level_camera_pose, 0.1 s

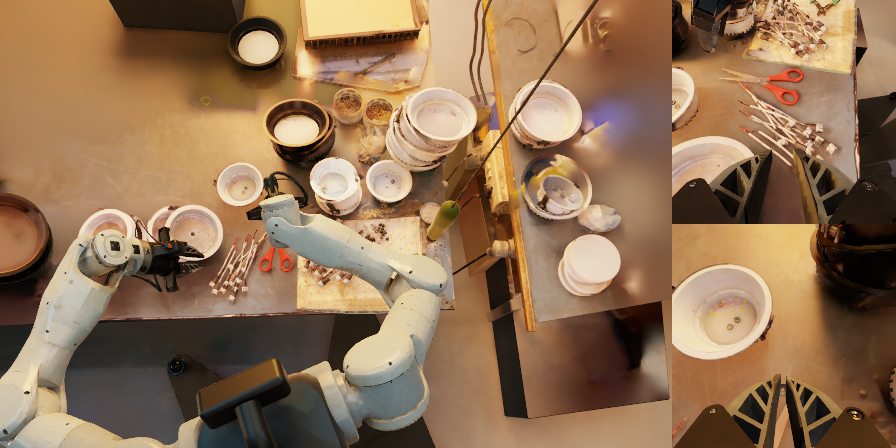R -158 1304 471, -18 86 48, 96 5 28, 4. L -327 1249 309, 60 79 13, 22 0 -98, 18. Camera 1377, 0 95 31, 100 0 0
R461826368482586548596505528004 L418812327560579513522500402018

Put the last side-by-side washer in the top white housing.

R452826371481586547595505530000
